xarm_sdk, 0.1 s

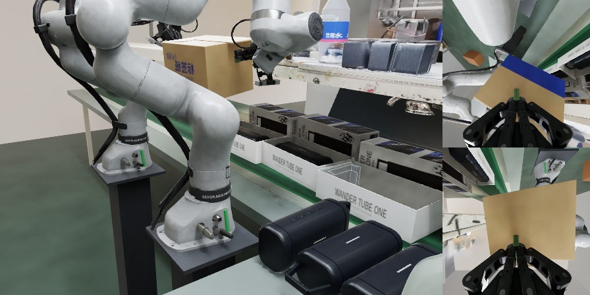R 229 -116 456, 1 96 -28, -100 0 -3, 0. L 173 191 462, -9 -67 -74, 87 31 -39, 0. Camera -471 -1091 542, 52 80 -31, 84 -55 0
right.set_servo_cartesian([229.5, -116.0, 455.9, -174.1, 73.7, -84.4])
right.set_gripper_position(0)
left.set_servo_cartesian([172.6, 191.2, 461.6, -152.3, 33.6, 126.0])
left.set_gripper_position(2)

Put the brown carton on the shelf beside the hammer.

right.set_servo_cartesian([207.0, -86.6, 527.9, -178.1, 80.2, -85.2])
right.set_gripper_position(2)
left.set_servo_cartesian([173.6, 180.3, 532.6, -147.2, 37.0, 132.3])
left.set_gripper_position(1)
